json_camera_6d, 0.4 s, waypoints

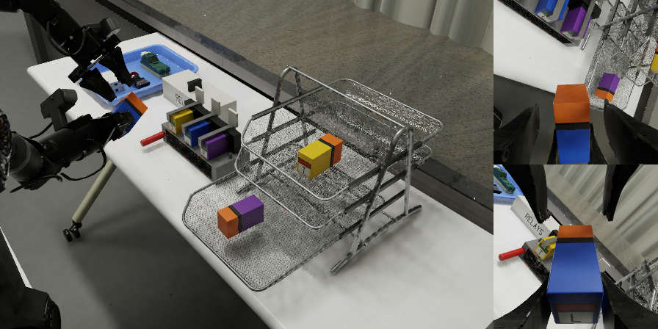R -246 -83 938, 46 -41 79, 73 -34 -60, 36. L -253 -154 966, 62 71 32, 71 -34 -62, 59. Camera 704, 1 -79 -61
{"right": {"position": [-0.246, -0.083, 0.938], "rotation": [-0.513, -0.847, -0.138, 0.726, -0.343, -0.596], "gripper": 0.036}, "left": {"position": [-0.253, -0.154, 0.966], "rotation": [0.334, -0.615, 0.714, 0.709, -0.335, -0.621], "gripper": 0.059}}

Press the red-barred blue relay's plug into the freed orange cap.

{"right": {"position": [-0.246, -0.084, 0.938], "rotation": [-0.513, -0.847, -0.137, 0.728, -0.345, -0.593], "gripper": 0.019}, "left": {"position": [-0.256, -0.156, 0.967], "rotation": [0.326, -0.619, 0.714, 0.719, -0.329, -0.612], "gripper": 0.060}}
